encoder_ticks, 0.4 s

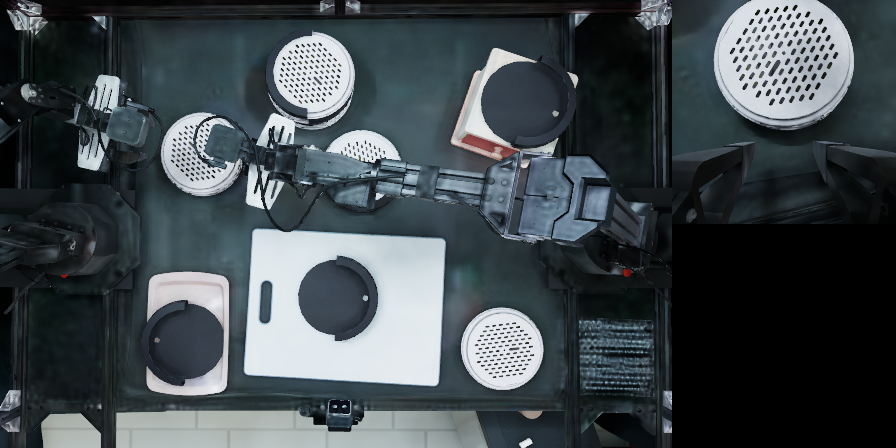R joints -11 40 -20 -7 34 11, 140 157 51, 17 54 -82, -96 29 0, 5. L joints 77 -18 56 -28 54 107, 179 345 59, -9 -39 -91, -97 23 0, 49. Camera 2 -5 867, 3 1 -100, 0 -100 -1
1920,2498,1824,1967,2437,2174,5,2929,1842,2690,1726,2665,3261,49

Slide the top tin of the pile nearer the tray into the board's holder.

1920,2503,1832,1964,2421,2178,4,2928,1857,2700,1717,2642,3277,50
